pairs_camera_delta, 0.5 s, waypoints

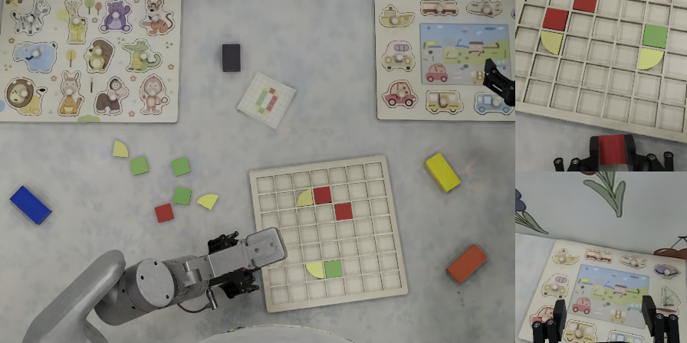R 352 -145 860, -20 -69 69, 97 -23 5, 71. L -15 136 973, 52 -4 85, 36 91 -18, 23. Camera 1019, 0 -19 -98

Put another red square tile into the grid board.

L: position x=+116 y=-41 z=-8 rotation rx=+0.8 ry=+2.7 rz=+9.4 grip=-4
